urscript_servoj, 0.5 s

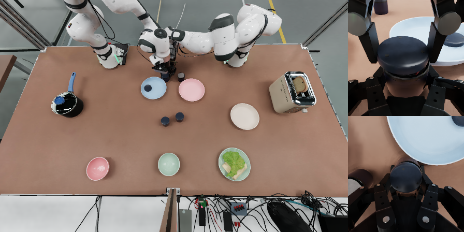R joints 61 14 8 -137 -3 151 87, 169 -52 64, -1 0 -100, -26 -97 0, 60. L joints -39 74 -59 -119 133 69 -143, 173 -57 21, 90 -24 -37, -26 -96 0, 60. Camera 822 24 940, -33 -1 -94, 0 100 -1
servoj([1.0691, 0.2490, 0.1411, -2.3880, -0.0543, 2.6418, 1.5213]) # right
rq_move(81) # right
servoj([-0.6816, 1.2984, -1.0335, -2.0684, 2.3128, 1.2061, -2.5015]) # left
rq_move(81) # left

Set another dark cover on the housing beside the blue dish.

servoj([1.0670, 0.2617, 0.1403, -2.3896, -0.0567, 2.6526, 1.5160]) # right
rq_move(123) # right
rq_move(124) # left
